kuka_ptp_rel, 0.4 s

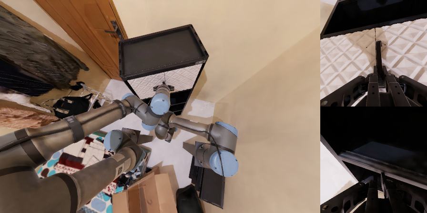R joints -13 -208 -74 50 67 27, 347 154 303, 51 46 -73, 66 -75 -1, 11. L joints -119 -82 -140 -9 115 151, 400 63 1057, 71 10 -70, -15 99 0, 13. Camera 71 -20 1598, 31 15 -94, 18 -98 -10

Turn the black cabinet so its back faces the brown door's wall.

R: PTP_REL {A1 0.09, A2 0.50, A3 1.86, A4 -2.97, A5 -1.35, A6 1.67}
R: GRIP(10.2)
L: PTP_REL {A1 3.50, A2 1.55, A3 -0.96, A4 0.42, A5 -3.68, A6 3.85}
L: GRIP(0.0)
